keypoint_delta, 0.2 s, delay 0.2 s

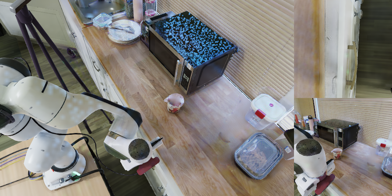R -17 943 326, 3 96 29, -83 18 -52, 29. Camera 983, 0 82 57, 100 0 0

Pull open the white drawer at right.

R494503495504498504495499503
